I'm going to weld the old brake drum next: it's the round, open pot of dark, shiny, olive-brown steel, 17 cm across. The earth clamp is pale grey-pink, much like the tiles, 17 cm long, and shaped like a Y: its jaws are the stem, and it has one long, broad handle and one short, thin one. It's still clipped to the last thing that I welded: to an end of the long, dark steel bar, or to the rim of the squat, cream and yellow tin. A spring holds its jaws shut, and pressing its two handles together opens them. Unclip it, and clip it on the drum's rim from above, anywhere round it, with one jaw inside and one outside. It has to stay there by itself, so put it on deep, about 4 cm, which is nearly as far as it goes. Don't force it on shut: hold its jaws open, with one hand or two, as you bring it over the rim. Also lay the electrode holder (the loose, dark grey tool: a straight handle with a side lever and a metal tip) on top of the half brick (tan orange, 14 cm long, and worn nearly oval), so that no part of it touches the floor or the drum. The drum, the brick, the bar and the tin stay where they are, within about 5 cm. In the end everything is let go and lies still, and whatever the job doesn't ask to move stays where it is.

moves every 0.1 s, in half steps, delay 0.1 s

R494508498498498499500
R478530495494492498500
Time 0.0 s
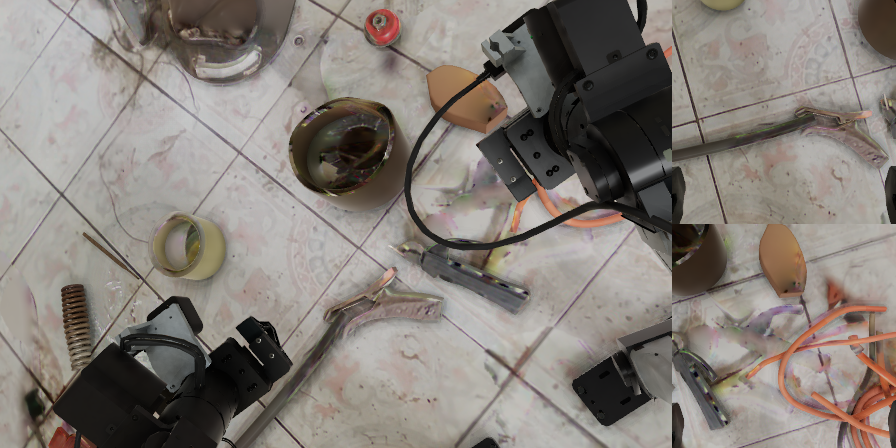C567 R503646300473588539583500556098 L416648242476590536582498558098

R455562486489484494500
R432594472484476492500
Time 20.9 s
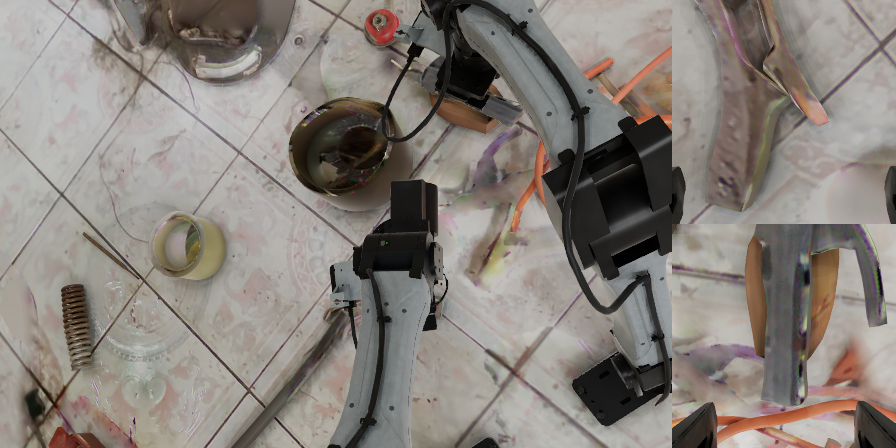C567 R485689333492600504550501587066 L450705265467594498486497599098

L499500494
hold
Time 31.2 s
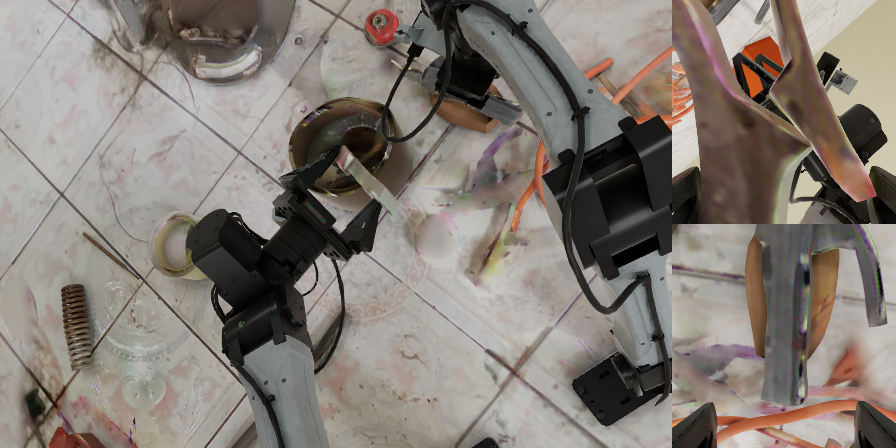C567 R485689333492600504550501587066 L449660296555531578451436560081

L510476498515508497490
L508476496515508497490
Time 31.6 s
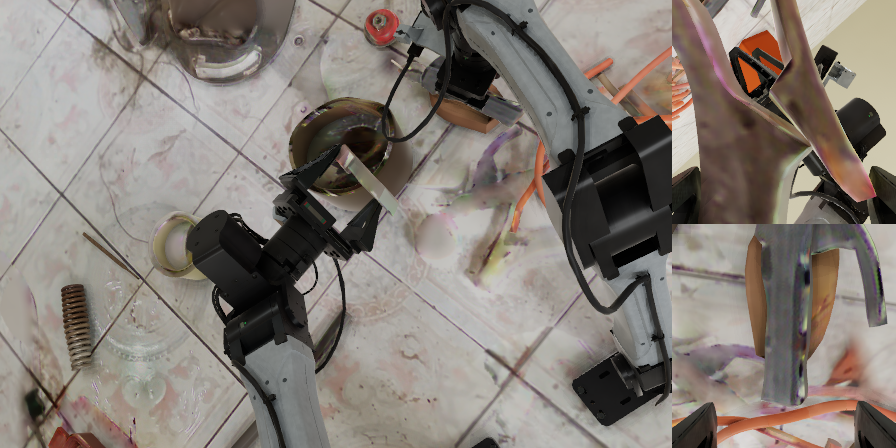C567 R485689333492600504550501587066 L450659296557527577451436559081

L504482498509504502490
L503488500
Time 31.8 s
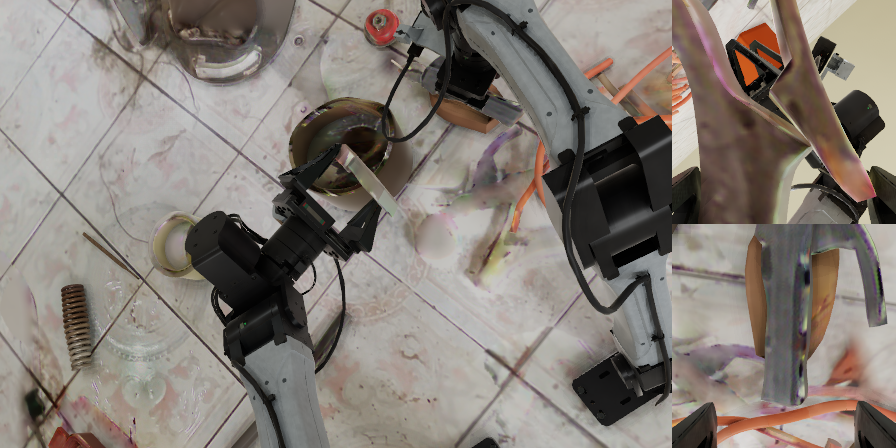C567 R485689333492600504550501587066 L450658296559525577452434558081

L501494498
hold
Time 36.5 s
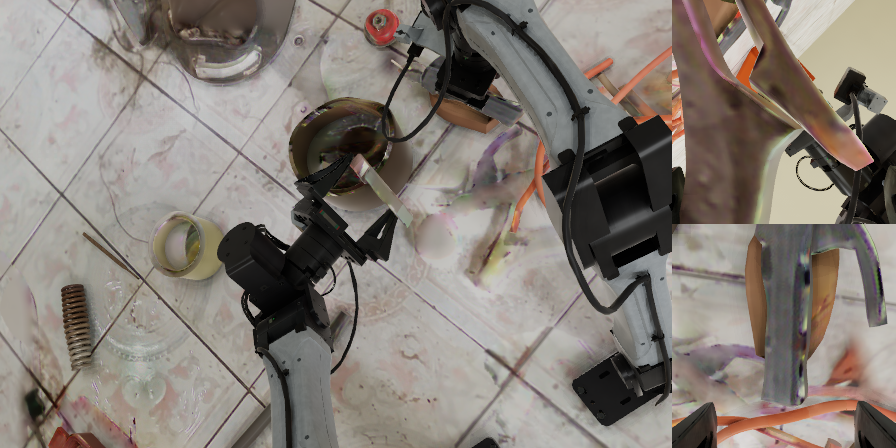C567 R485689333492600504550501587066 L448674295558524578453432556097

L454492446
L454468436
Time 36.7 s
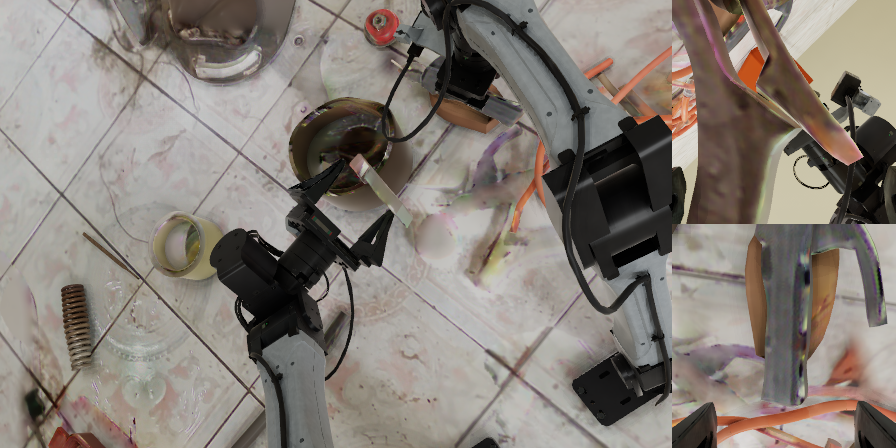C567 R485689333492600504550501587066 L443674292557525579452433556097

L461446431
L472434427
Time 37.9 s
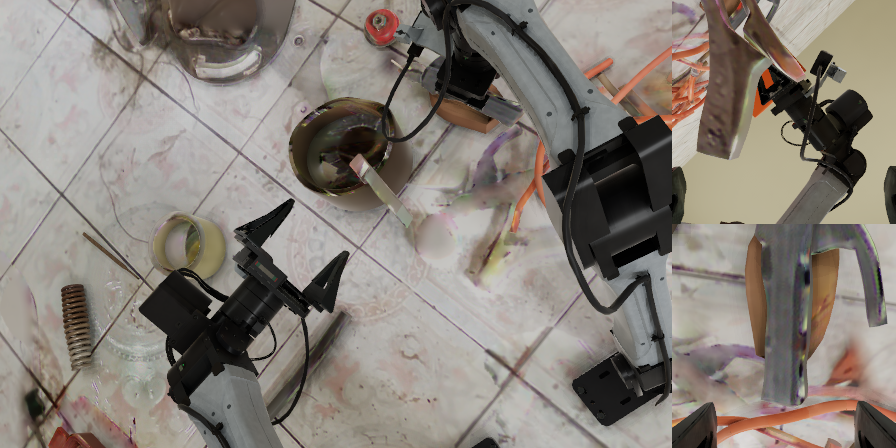C567 R485689333492600504550501587066 L436662279558525577452434558097

L500496500
L499496502
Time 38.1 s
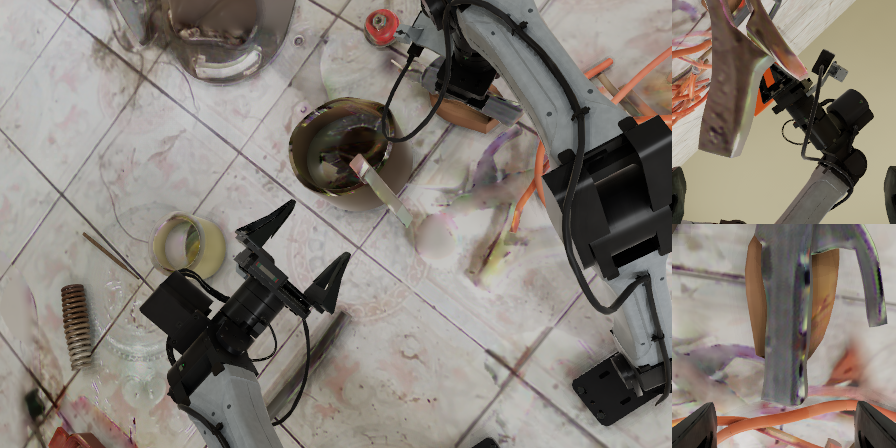C567 R485689333492600504550501587066 L436662279558525577452434558097

L499496502
hold
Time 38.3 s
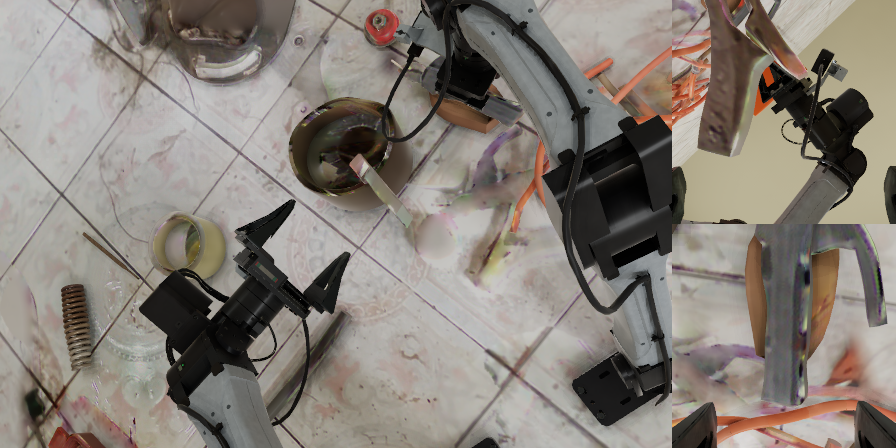C567 R485689333492600504550501587066 L436662279558525577452434558097

hold
hold
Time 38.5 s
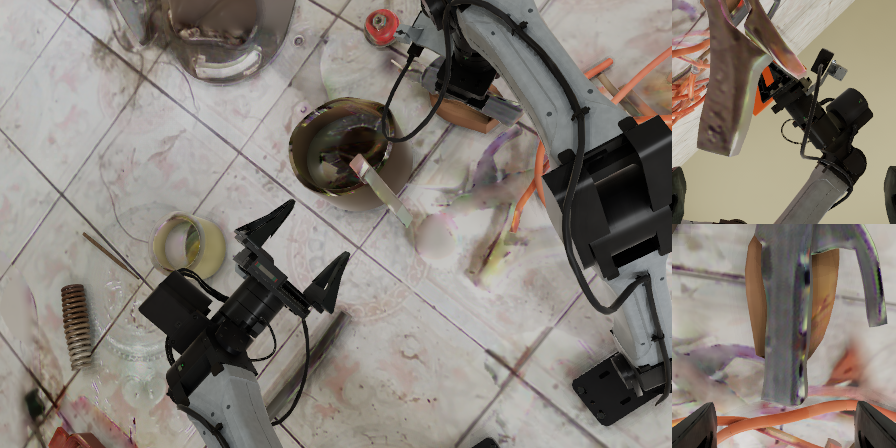C567 R485689333492600504550501587066 L436662279558525577452434558097

hold
hold
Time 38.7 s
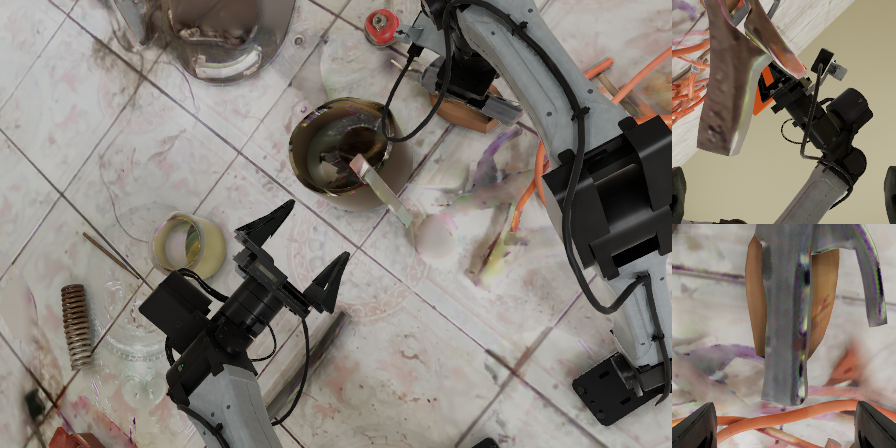C567 R485689333492600504550501587066 L436662279558525577452434558097

hold
hold
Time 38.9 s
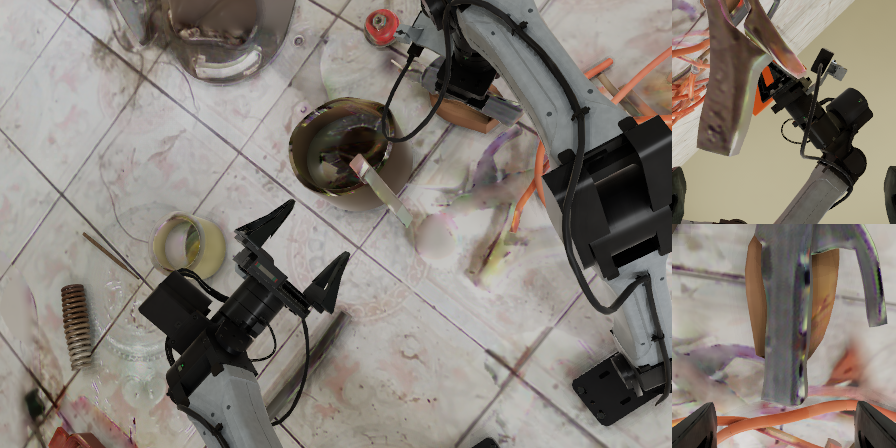C567 R485689333492600504550501587066 L436662279558525577452434558097

hold
hold
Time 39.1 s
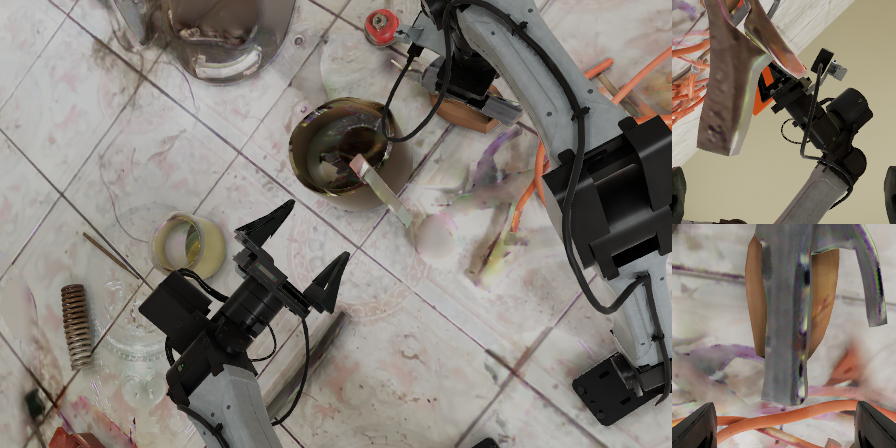C567 R485689333492600504550501587066 L436662279558525577452434558097

hold
hold
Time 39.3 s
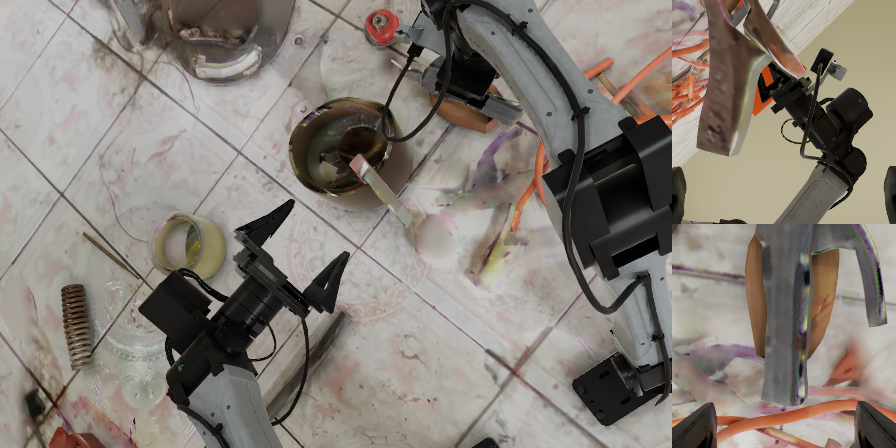C567 R485689333492600504550501587066 L436662279558525577452433557097

hold
hold
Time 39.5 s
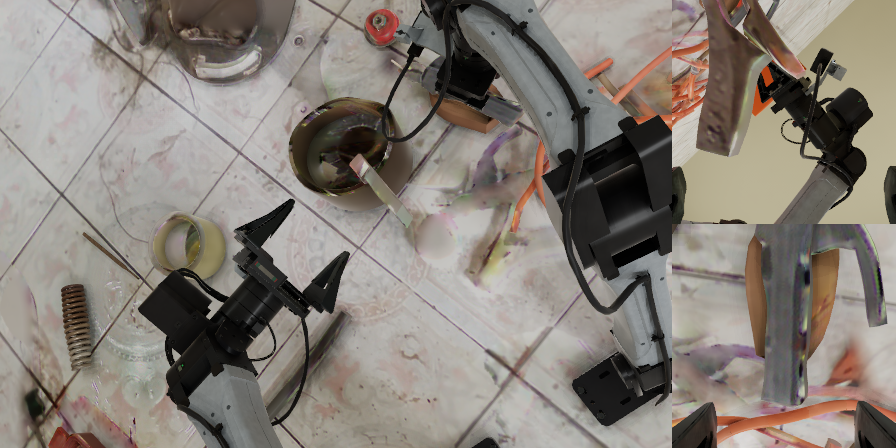C567 R485689333492600504550501587066 L436662279558525577453433557097

done
